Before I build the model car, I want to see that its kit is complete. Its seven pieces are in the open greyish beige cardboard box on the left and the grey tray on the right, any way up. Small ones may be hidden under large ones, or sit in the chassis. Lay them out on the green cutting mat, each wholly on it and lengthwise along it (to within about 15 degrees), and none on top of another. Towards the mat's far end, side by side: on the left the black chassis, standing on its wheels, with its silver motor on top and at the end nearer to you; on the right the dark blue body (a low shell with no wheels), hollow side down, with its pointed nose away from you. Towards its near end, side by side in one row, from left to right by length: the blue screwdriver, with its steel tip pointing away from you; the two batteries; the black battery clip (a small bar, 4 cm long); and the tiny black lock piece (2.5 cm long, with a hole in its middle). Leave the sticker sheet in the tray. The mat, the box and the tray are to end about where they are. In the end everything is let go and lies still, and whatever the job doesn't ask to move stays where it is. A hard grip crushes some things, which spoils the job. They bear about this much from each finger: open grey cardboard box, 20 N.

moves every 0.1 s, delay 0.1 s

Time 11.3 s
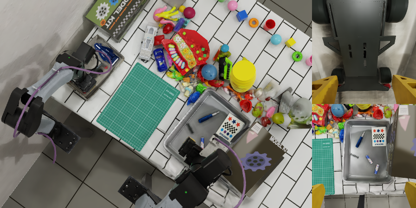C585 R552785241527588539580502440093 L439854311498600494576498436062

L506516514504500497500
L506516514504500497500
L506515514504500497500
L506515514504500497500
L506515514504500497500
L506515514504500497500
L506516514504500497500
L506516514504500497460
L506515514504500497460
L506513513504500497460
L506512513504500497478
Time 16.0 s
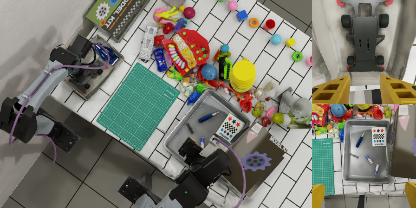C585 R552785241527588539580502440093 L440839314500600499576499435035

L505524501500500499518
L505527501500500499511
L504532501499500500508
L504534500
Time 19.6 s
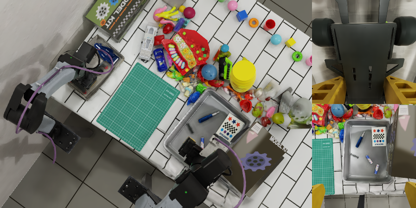C585 R552785241527588539580502440093 L441858314501600499577498436040

L499500500500500500461
L499500500500500500461
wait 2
L499496500
L499492499
L499479499
L498466499
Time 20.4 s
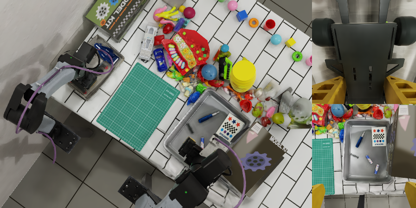C585 R552785241527588539580502440093 L441858314501600499577498436041

L498451499
L500441502
L499447500
L496458495
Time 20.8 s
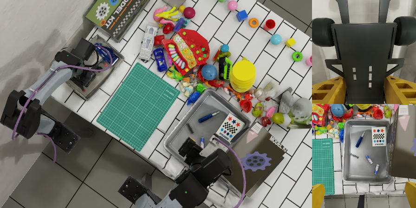C585 R552785241527588539580502440093 L442847316502600501577499436041

L494474491497500502490
L495482492497500501490
L497485496
L499485499
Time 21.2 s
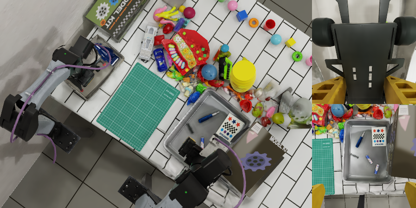C585 R552785241527588539580502440093 L441842314501600497577498436041

L500486501
L500486502
L500488502
L499492501
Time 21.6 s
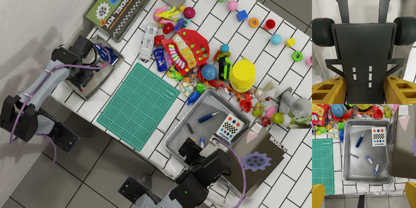C585 R552785241527588539580502440093 L441840314501600498577498437041

L499497499
hold
hold
hold
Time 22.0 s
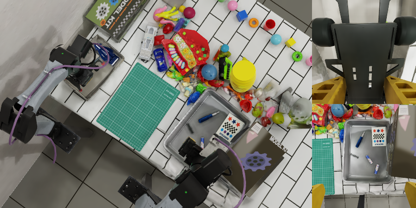C585 R552785241527588539580502440093 L440838314501600498578498437041

hold
R498501503501500502500 L503498500501502499490
R496502506502500505500 L505496500502503498490
R491506512504501511500 L512492500504505493490
R487509518506501516500 L517489500506507489490
R482511523508502522500 L524489500508509483490
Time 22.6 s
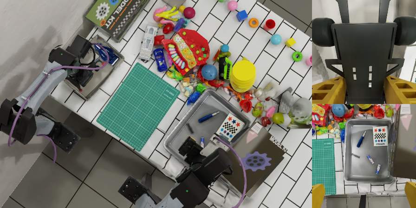C585 R552785241525589539580504440093 L441837314503600499577497436041

R477511527509502526500 L529491501510511480490
R474512529509502528500 L533495500511513478490
R471511529509502530500 L536497501511514477490
R470511529508503531500 L538496502512515477490
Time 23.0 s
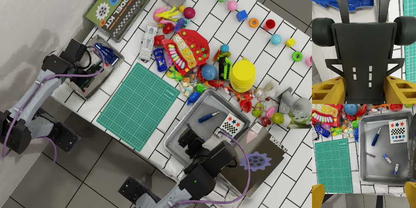C585 R549789248510589544575522438093 L445832313519598505571490431041

R470511529507503532500 L540495503513516476490
R470513529505503532500 L541493504514517476490
R470514528504503533500 L542492504515517475490
R470513528503504533500 L542491505516517475490
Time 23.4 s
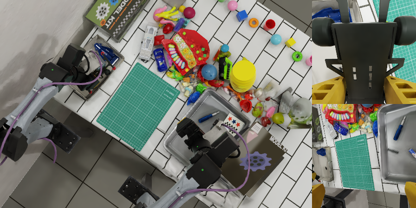C585 R542793258487585551563547438093 L454831311541591510558482420041

R471512528502504533500 L542490505517518475490
R472511529501504533500 L543488505517518475490
R472511529501504533500 L543486505518519475490
R472511529500504533500 L543485504519519475490
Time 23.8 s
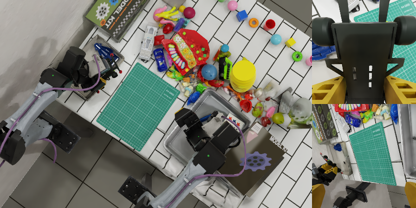C585 R535797266467578552545562436093 L463830311559580511543481412041

R472510529499504533500 L542484503519519475490
R473508529498504533500 L542484503520520475490
R474508528497503533500 L542483502520520475490
R474509527495503533500 L541485502520520475490
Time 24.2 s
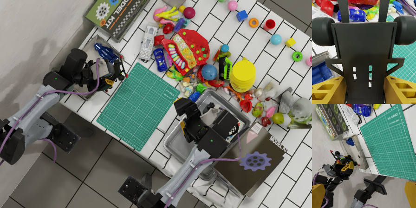C585 R529801274449568553525570433093 L472828310575566510526486404041

R474508527495503533500 L540488500520520476490
R473507527494503533500 L539488499520520476490
R473505527494503533500 L539486498521521476490
R474506526492503534500 L538484497522521476490
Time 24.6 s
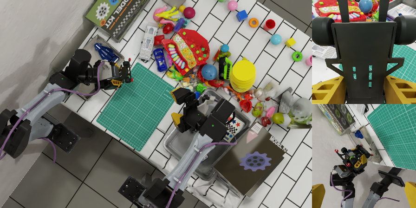C585 R524805281436557552507571430093 L480828310585552506511493401041

R475506526491503534500 L537484496523521476490
R477505524491503532500 L536484494523521477490
R478503523492502530500 L534485493523520477490
R482500518493502525500 L533485492524520477490
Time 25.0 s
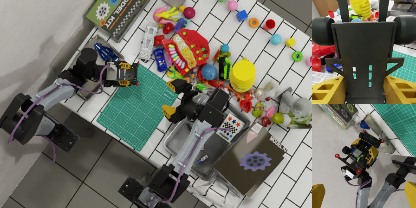C585 R517809290424542549486564424093 L490827310594535495492508401041

R486498513494501522500 L533483492524520476490
R490496508496501516500 L532481493524520477490
R493495504498501513500 L529479494524518478490
R494494503499500510500 L524479494522515480490
